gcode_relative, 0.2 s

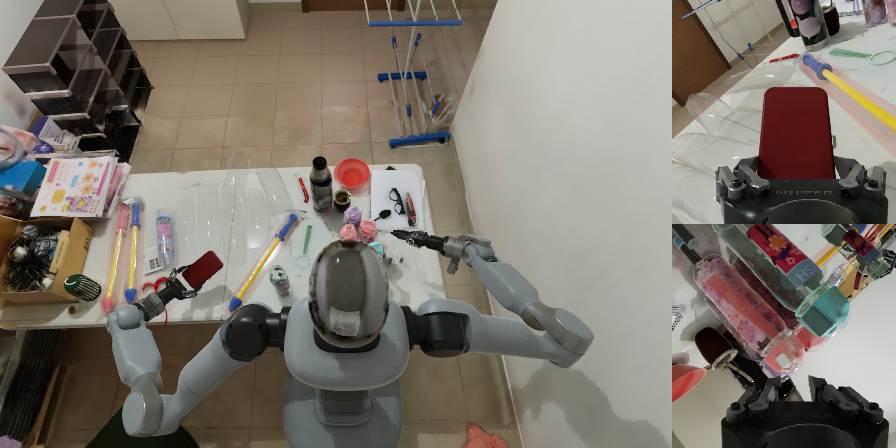R 413 -188 236, 40 89 -23, -60 44 67, 29. L 303 551 124, 74 -45 -49, -66 -63 -40, 82. Camera -190 14 1410, 48 1 -88, 0 -100 -1

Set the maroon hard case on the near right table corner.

T1 G91 G1 X1.1 Y8.6 Z12.0 A0.8 B3.9 C-1.2 S30.2
T2 G91 G1 X4.7 Y-13.4 Z6.4 A0.3 B-2.0 C-1.5 S41.2
